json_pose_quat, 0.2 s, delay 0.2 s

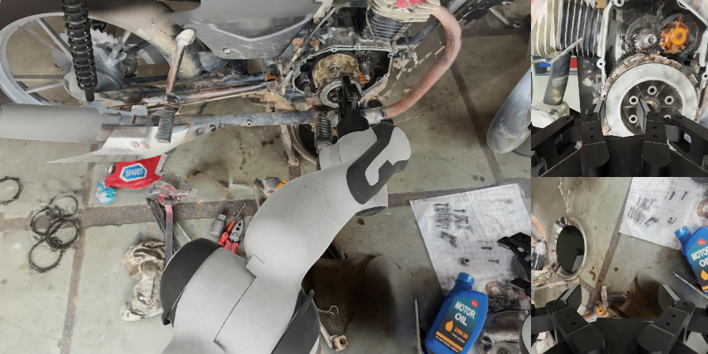R 291 -459 437, 55 10 -83, -75 -38 -55, 85. L 725 -174 452, 100 4 -1, -1 0 -100, 36. Camera 79 53 1233, 46 -3 -89, -3 -100 2
{"right": {"position": [0.291, -0.459, 0.437], "rotation": [0.201, -0.802, 0.520, -0.215], "gripper": 0.085}, "left": {"position": [0.725, -0.174, 0.452], "rotation": [0.508, -0.514, 0.491, -0.487], "gripper": 0.036}}

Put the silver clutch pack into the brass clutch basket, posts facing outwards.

{"right": {"position": [0.291, -0.459, 0.436], "rotation": [0.201, -0.802, 0.521, -0.215]}, "left": {"position": [0.725, -0.177, 0.458], "rotation": [0.509, -0.512, 0.489, -0.490], "gripper": 0.000}}
